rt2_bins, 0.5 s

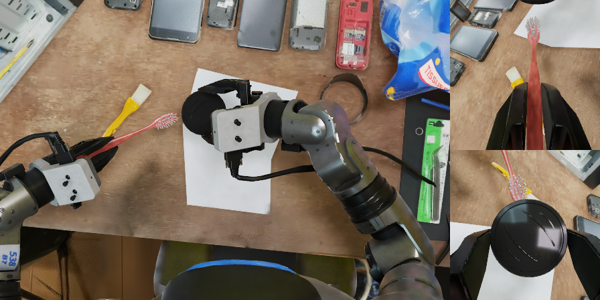R 239 60 79, 12 85 -52, 95 5 30, 61. L 195 195 81, 48 -67 -56, -87 -32 -37, 11. Camera 168 3 878, 3 4 -100, 0 -100 -4

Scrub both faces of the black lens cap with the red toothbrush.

0 128 127 128 128 129 128 193 130 125 127 129 124 129 255
